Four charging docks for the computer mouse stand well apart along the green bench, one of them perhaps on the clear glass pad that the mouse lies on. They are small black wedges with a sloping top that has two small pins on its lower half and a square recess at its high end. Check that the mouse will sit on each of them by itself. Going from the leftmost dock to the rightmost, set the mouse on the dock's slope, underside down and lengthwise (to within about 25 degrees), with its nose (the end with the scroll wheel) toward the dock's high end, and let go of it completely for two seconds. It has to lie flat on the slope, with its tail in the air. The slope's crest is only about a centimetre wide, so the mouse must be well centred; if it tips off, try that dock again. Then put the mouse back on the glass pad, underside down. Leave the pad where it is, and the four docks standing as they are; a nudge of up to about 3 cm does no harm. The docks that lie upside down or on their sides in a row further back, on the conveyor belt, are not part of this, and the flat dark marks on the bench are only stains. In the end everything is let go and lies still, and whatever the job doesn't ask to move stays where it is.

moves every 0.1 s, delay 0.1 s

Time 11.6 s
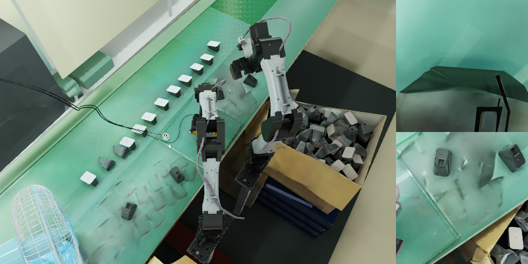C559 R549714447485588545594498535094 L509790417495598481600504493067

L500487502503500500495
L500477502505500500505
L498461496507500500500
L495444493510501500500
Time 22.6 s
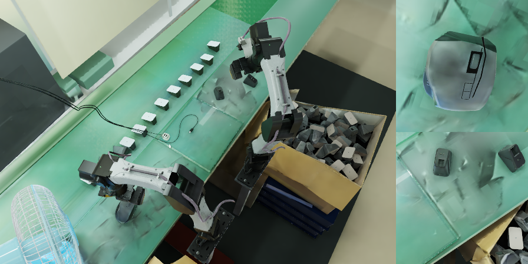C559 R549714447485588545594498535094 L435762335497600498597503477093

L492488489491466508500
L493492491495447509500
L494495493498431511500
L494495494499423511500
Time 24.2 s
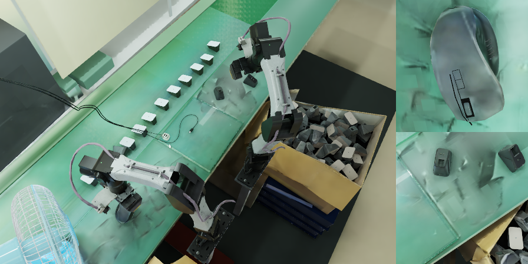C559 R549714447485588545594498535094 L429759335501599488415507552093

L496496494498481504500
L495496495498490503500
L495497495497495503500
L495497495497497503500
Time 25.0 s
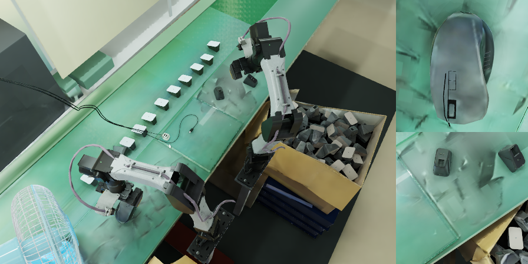C559 R549714447485588545594498535094 L428758334499599487407504538093

hold
hold
hold
hold
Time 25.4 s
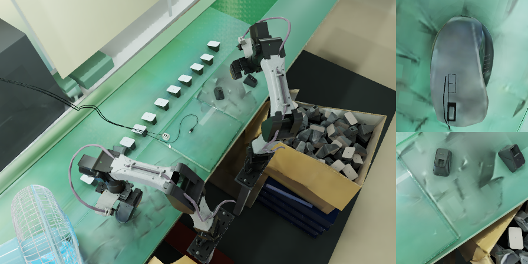C559 R549714447485588545594498535094 L427758333499599486407504538093

L502512503504500499500
L503522506508500499500
L507533509510500497500
L511534508511500496500
L511528507510499497500
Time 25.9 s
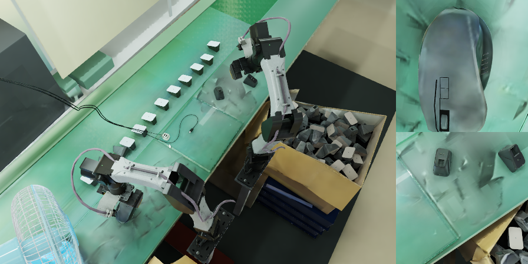C559 R549714447485588545594498535094 L427767336499600492408502538093

L510522504507499497500
L508517503505500498500
L505514501504500499500
L505514500504500499500
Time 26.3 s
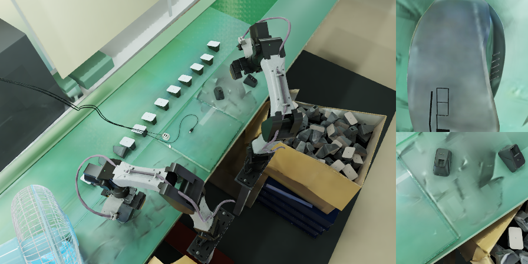C559 R549714447485588545594498535094 L428772337500600496407502538093

L506511499503500499500
L506511499503499498500
L506511500502499498500
L505512500
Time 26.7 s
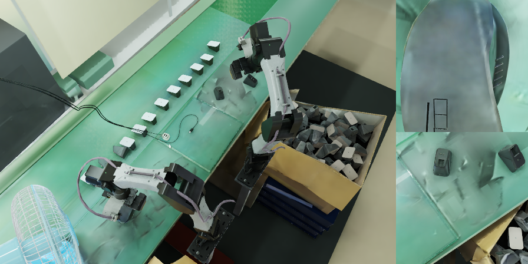C559 R549714447485588545594498535094 L428775337500600497408501538093

L506514499502499498500
L506513499502500498500
L507510499502500497500
L506508499502499497500
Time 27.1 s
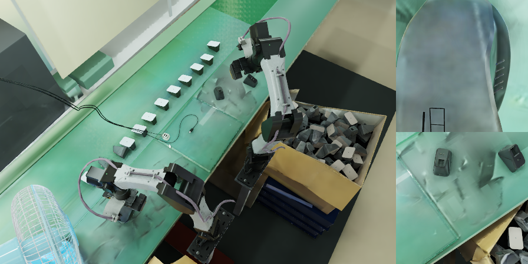C559 R549714447485588545594498535094 L428776337499600497408500538093

L505507500502499498500
L506507500502499498500
L506508499502499497500
L505506499
L502503500
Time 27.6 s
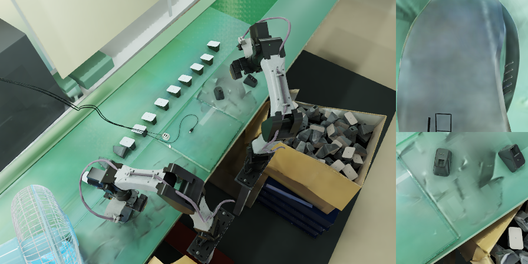C559 R549714447485588545594498535094 L429778337501600498407501537093

L501502501
hold
hold
hold
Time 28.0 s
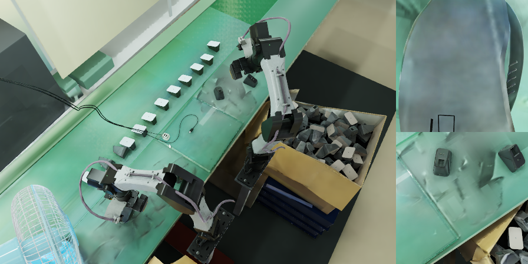C559 R549714447485588545594498535094 L429778337501600499407502537093

hold
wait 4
L500500500500500501495
L500500500500500501495
L501500499500500500490
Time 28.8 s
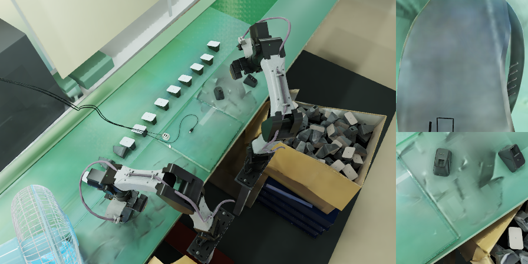C559 R549714447485588545594498535094 L429779337502600499407502537089

L500499499500500500490
L500499500500501500490
L500499500500500500490
L500499499500500500490
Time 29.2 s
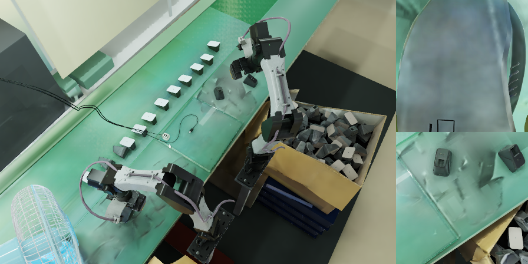C559 R549714447485588545594498535094 L429779337502600499407502537076

L500499500500500500490
L500499500500500500490
L500499500500500500490
L500499500500500501490
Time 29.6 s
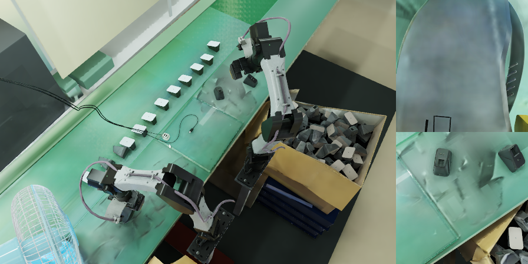C559 R549714447485588545594498535094 L429779337502600499407502537065

L500499500500500501495
L500499500500500500495
L500490499500500500495
L500480499500501500505
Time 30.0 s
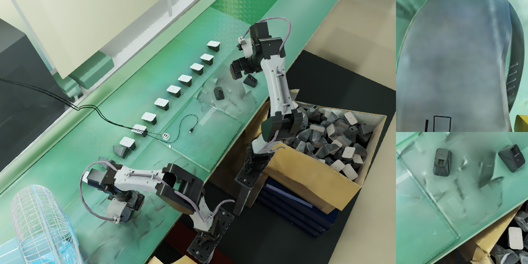C559 R549714447485588545594498535094 L430779337502600499407502537065

L506466506500505501500
L506455514502509505500
L512455523503514507500
L518460529503518507500
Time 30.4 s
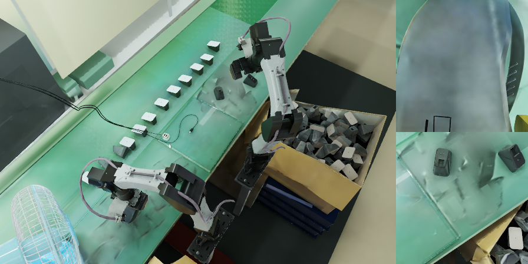C559 R549714447485588545594498535094 L435773337508600497409509541065

L516470527503517506500
L519477527503517504500
L522481527503518504500
L521483524503516503500
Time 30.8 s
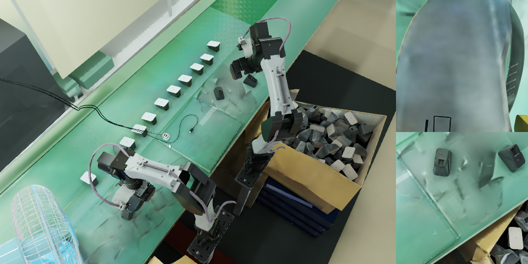C559 R549714447485588545594498535094 L444766346506600497419507558065

L521486521502514503500
L521491516501512501500
L520493515501512501500
L517493512501510501500
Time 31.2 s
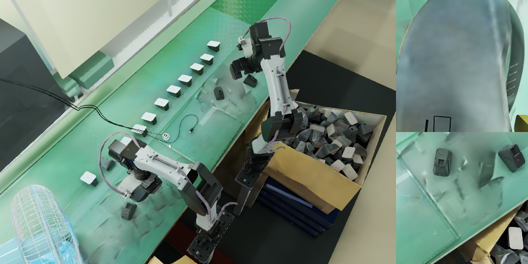C559 R549714447485588545594498535094 L449763352504600497427505568065

L512493508501507501500
L511494507501506501500
L511494507502505501500
L512494508502506501500
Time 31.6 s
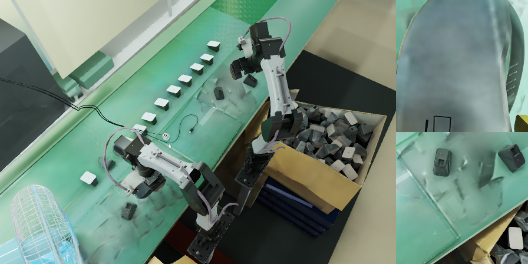C559 R549714447485588545594498535094 L453763354505600496432506573065

L511494508502506501500
L511494507501506501500
L511494507501506501500
L509494505502528501500
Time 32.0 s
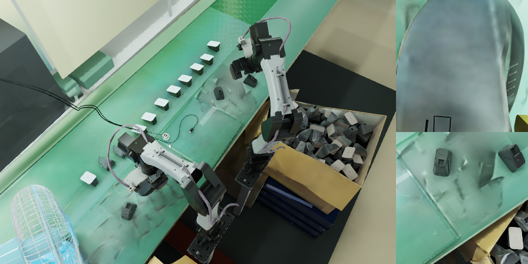C559 R549714447485588545594498535094 L455763356505600496435506576065

L506494503502550501500
L505494502502568501500
L505495502502577501500
L504495502502582501500
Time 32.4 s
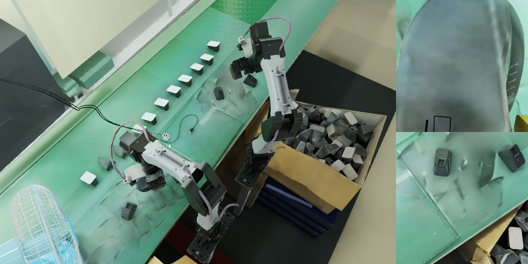C559 R549714447485588545594498535094 L457763358503600495482505598065

L504495502502584501500
L504494503502586501500
L504494503502586501500
L503494503502563501500
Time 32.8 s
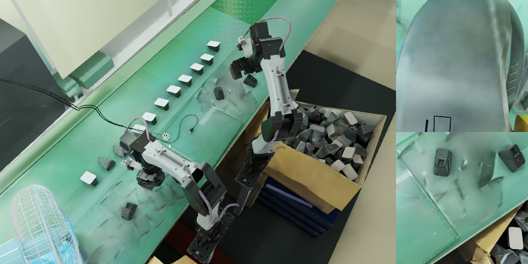C559 R549714447485588545594498535094 L460763357501600495558503581065

L503494502502539502500
L503494503502520502500
L503494502502511502500
L503494502502507502500
